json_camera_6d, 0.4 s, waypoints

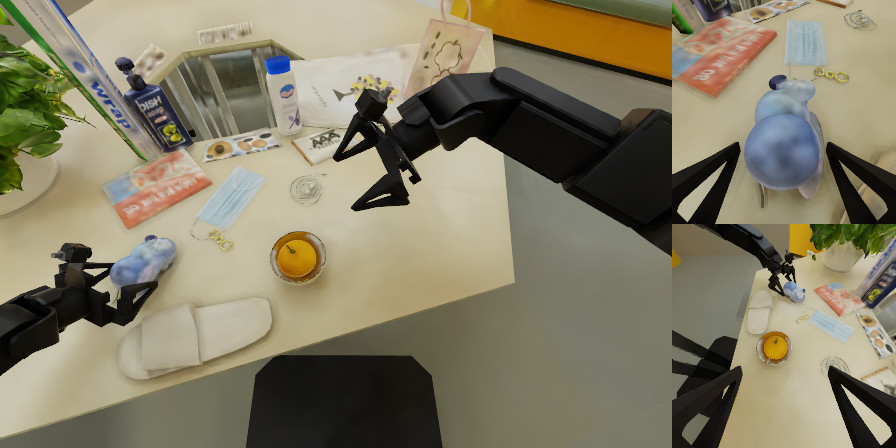R 21 -69 418, -79 48 39, -27 -83 49, 98. L -401 104 532, 27 -26 93, 93 31 -19, 99. Base. Camera 549, 0 -50 -86
{"right": {"position": [0.021, -0.069, 0.418], "rotation": [-0.555, -0.281, -0.783, -0.266, -0.832, 0.487], "gripper": 0.098}, "left": {"position": [-0.401, 0.104, 0.532], "rotation": [0.243, -0.913, -0.327, 0.930, 0.315, -0.188], "gripper": 0.099}, "base": [0.000, 0.000, 0.000]}

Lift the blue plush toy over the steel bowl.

{"right": {"position": [0.020, -0.069, 0.418], "rotation": [-0.554, -0.283, -0.783, -0.266, -0.831, 0.488], "gripper": 0.100}, "left": {"position": [-0.401, 0.104, 0.532], "rotation": [0.244, -0.913, -0.327, 0.930, 0.316, -0.187], "gripper": 0.080}, "base": [0.000, 0.000, 0.000]}
